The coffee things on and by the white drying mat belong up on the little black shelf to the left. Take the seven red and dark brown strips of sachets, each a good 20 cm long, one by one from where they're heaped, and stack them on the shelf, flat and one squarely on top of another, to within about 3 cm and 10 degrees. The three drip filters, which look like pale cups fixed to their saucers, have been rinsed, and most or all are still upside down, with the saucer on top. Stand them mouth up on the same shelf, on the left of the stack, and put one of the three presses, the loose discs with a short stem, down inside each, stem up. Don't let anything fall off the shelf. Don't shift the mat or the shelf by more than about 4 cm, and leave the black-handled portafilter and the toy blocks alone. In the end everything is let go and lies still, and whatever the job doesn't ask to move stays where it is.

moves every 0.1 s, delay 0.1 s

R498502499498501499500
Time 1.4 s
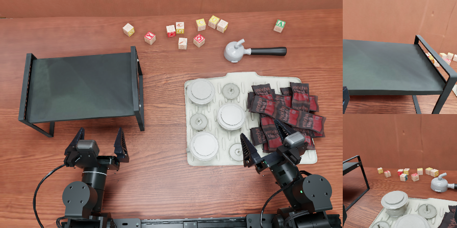C569 R550672305458503591590514541100 L450674305504505600599490496100

R495503498495501498500
R490504496490504496500
R487500495488506495500
R488499496485510493500
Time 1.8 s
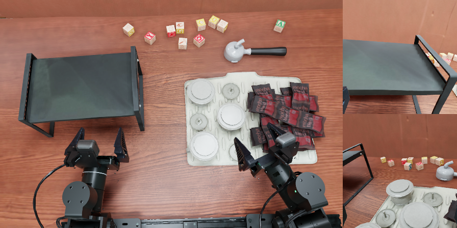C569 R542678301454519587589515544100 L450674305504505600599490496100

R493502499483515493500
R495503500482518492500
R496502501482519493500
R494500501483519494500
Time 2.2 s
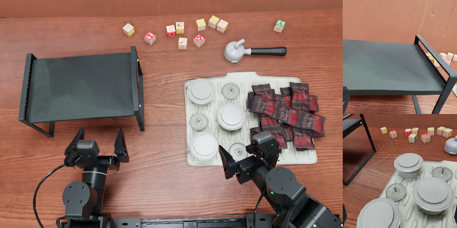C569 R537683298463544581593511536100 L450674305504505600599490496100

R490498500484518496500
R485498499484516498500
R482498498484515499500
R479500497484514499500
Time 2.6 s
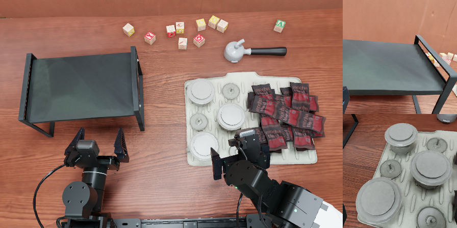C569 R533687295480567572597505523100 L450674305504505600599490496100

R476501496483513499500
R474502495483512499500
R472504494481511499500
R478501495488507502500
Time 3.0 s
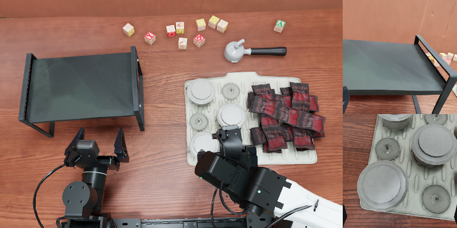C569 R527691293496582557599498511100 L450674305504505600599490496100

R479504497489506503500
R483507497489505501500
R483510499489504500500
R487507499492503500500
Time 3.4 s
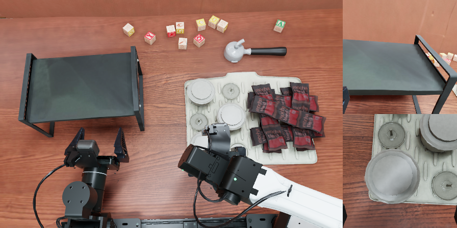C569 R522694292499589546600498506100 L450674305504505600599490496100

R492504502496502501500
R494503505498502501500
R496504507
R495506507
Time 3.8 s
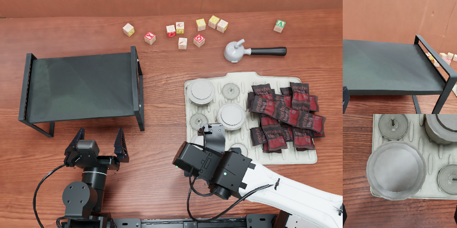C569 R521696292500591542600498505100 L450674305504505600599490496100

R496506507499501501500
R498508506
R499507504
R500506502
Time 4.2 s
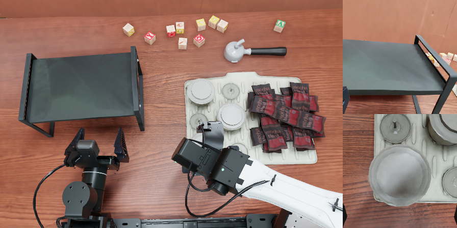C569 R519697294499591542600500503100 L450674305504505600599490496100

R501505502
R501505502
R501505501
R501505501
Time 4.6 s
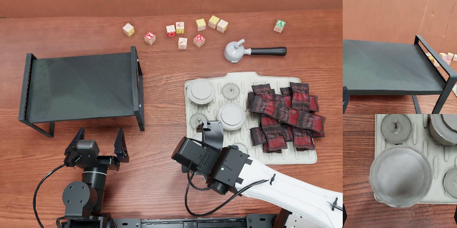C569 R519697294499591542600500503100 L450674305504505600599490496100

R502504501
R502503500
R501502500
hold
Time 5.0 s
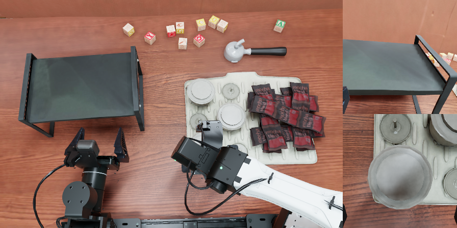C569 R519698294500591542600499504100 L450675305504505600599490496100

hold
hold
hold
R500504503
R500508505
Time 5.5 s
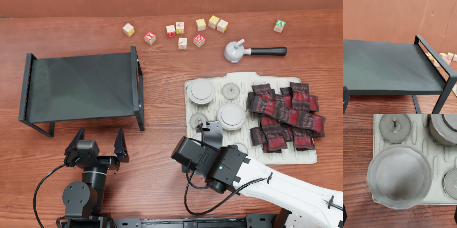C569 R519698294499591542600499504100 L450674305504505600599490496100

R501518510
R501523513
R502518509
R502516506498499498500
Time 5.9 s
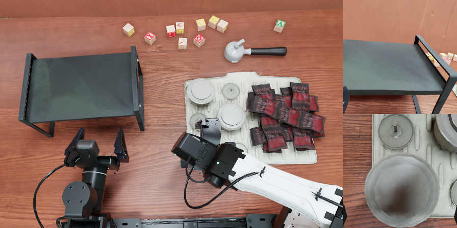C569 R519705299500591542600499502100 L450675305504505600599490496100

R499514506
R500516507
R501515505
R501511503
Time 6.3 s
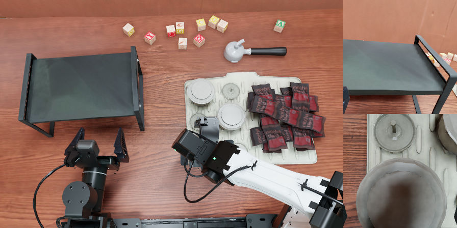C569 R519710301500591542600499503100 L450675305504505600599490496100

R500509503
R500508503
R501509503
R501509502
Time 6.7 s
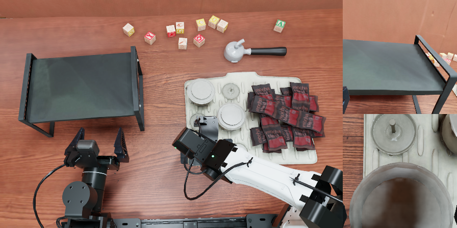C569 R519712303500591542600499503100 L450675305504505600599490496100

R501507501
R500504500
R500502500
R501502500
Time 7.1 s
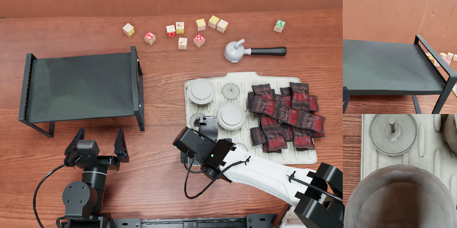C569 R519714303499591541600499503100 L450675305504505600599490496100

R501502500
R501502499
R501502499
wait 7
R501501500500500499460
R501501500500500499460
R502500498499500499460
R502500498499500499460
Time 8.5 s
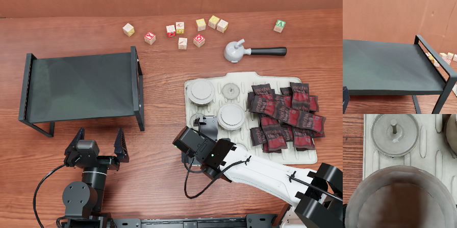C569 R518713303499591542600500503093 L450675305504505600599490496100

R501499498500500499460
R497493501501500501490 L502499500498501498500
R495486504502500502490 L504497500496501496500
R493472505503500504490 L510492500492503491500
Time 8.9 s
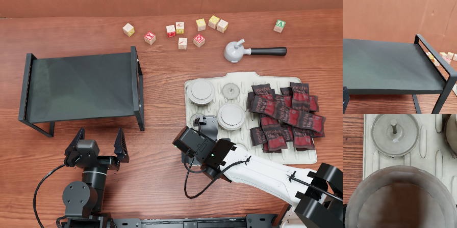C569 R518713303499591542600500503093 L450676305505508600599489496100

R491458506504500505490 L514483500490504486500
R488449509506500512490 L516477501489505483500
R482442514509500521490 L517477501488504480500
R484443513509500526490 L519478501487505479500
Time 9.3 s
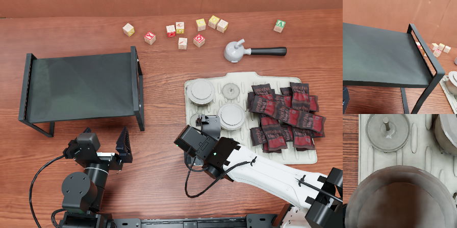C569 R520707302497591541600502502093 L454673305511522597597475494100

R485448510508499527490 L521478501487506478500
R488454506507498528490 L522477501487507478500
R491461502505498526490 L525478501486508477500
R492462501504497526490 L527478500486509477500
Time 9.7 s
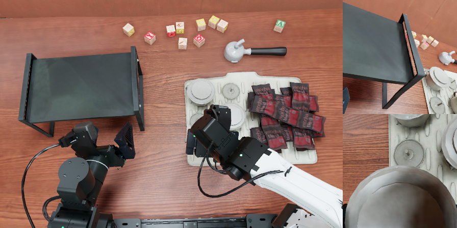C569 R518695306475585547596528501093 L459669305521535591589455497100

R490461501505497527490 L528478500486509477500
R490460500505496527490 L528477500486509477500
R490459498505496527490 L528477499486509477500
R490459498505496527490 L528478499485509476500
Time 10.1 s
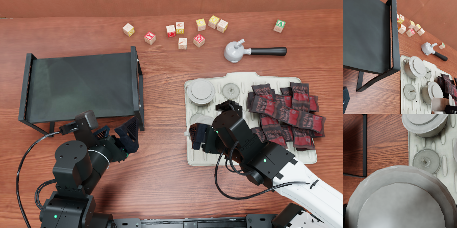C569 R518687307455574550586550503093 L466665305535545582577437502100

R491459497504497527490 L527478499485509476500
R491460497504497527490 L528478498485509476500
R491459497504496528490 L526477498485508477500
R492459496504496527490 L526477498485508477500
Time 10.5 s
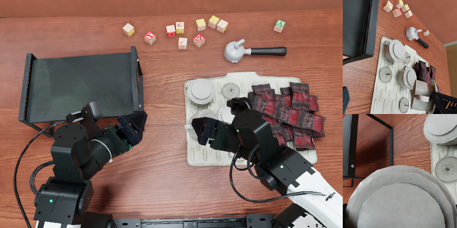C569 R517678309439558554571570505093 L474661305551549571562422509100

R492459494503496527490 L525477499485508477500
R492459494504496526490 L525478498484508477500
R493459494503496526490 L525478497484508477500
R494460494503496526490 L524477497484508476500
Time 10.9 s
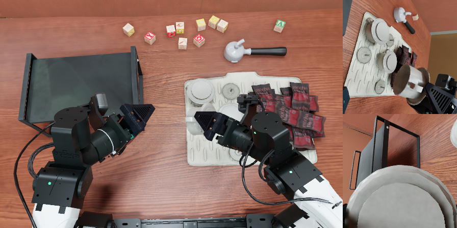C569 R516670310427539556552585509093 L481657306565548558546413521100

R495461493503496526490 L524478497483508476500
R496461493502496525490 L525476496483509476500
R496464493502496523490 L524476497485508478500
R497470493501496517490 L519479497489507483500
